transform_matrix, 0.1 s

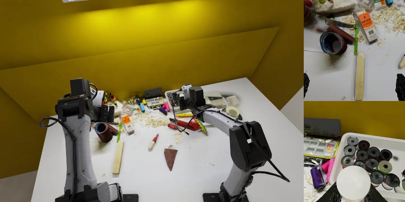R 496 -96 162, 81 26 -52, 32 -95 3, 26. L 275 295 306, 49 0 -87, -1 -100 0, 94. Camera -126 62 855, 66 2 -75, -1 -100 -3
right matrix: 0.490 0.317 0.812 0.496 0.187 -0.948 0.258 -0.096 0.851 0.025 -0.524 0.162; gripper: 0.026
left matrix: 0.869 -0.008 0.495 0.275 -0.009 -1.000 0.000 0.295 0.495 -0.005 -0.869 0.306; gripper: 0.094

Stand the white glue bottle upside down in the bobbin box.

right matrix: 0.398 0.323 0.859 0.522 0.183 -0.945 0.270 -0.082 0.899 0.050 -0.435 0.181; gripper: 0.021
left matrix: 0.869 -0.008 0.495 0.275 -0.009 -1.000 0.000 0.295 0.495 -0.004 -0.869 0.307
